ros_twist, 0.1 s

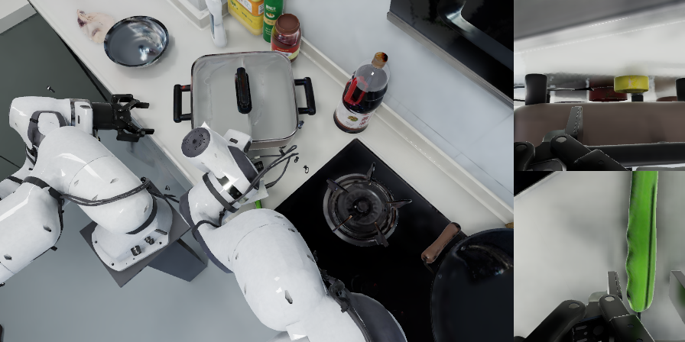R 285 266 27, 27 -14 -95, -85 42 -31, 40. L 196 605 63, 78 -39 -49, 45 89 0, 87. Camera 72 2 979, 25 27 -93, 74 -68 0

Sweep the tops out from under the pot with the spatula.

right_twist: {linear: {x: -0.029, y: -0.094, z: 0.040}, angular: {x: 0.63, y: 0.07, z: 0.07}}
right_gripper: {position: 0.040}
left_twist: {linear: {x: 0.000, y: 0.000, z: 0.000}, angular: {x: 0.00, y: 0.00, z: 0.00}}
left_gripper: {position: 0.088}
